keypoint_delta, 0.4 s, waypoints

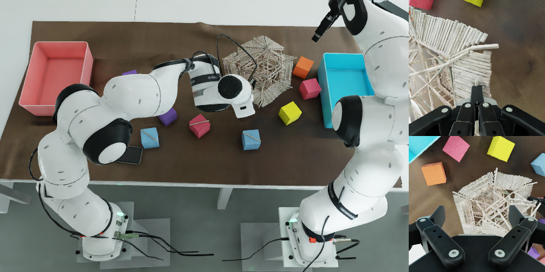R 411 859 760, -22 97 -9, -60 -21 -77, 88. L 180 1056 628, 30 86 42, -49 52 -70, 3. Camera 1197, 1 92 39, 100 -1 0

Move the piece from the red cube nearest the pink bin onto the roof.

R501500500497500501498499500 L510495505502496506498501500
